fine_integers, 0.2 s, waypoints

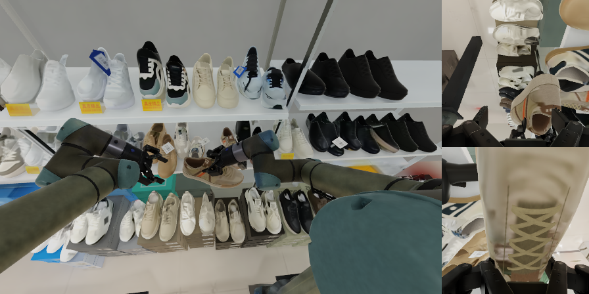R 484 12 196, 16 73 -66, -98 22 0, 63. L 435 172 241, -3 -69 -72, 100 -4 0, 88. Camera 81 6 795, 64 -9 -76, -9 -100 4
48427,1230,19565,-15012,18684,6763,6294,43506,17180,24132,18098,17388,-7295,8760

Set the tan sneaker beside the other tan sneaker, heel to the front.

43157,2356,19038,-17495,17679,7224,2252,43479,11624,24201,18128,17357,-7288,8759
